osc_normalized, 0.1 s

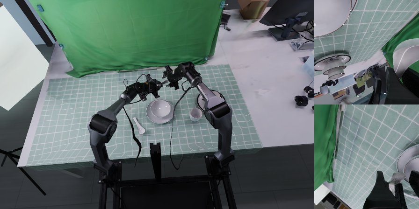R 445 -48 194, 34 38 -86, -80 -36 -47, 45. L 432 -5 178, 53 -60 -60, 85 35 40, 17. Camera -194 25 1022, 51 -1 -86, -6 -100 -2

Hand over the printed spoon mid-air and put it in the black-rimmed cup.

[0.000, 0.000, 0.003, 0.000, 0.000, 0.000, 0.10, 0.000, 0.000, 0.000, 0.000, 0.000, 0.000, 0.74]
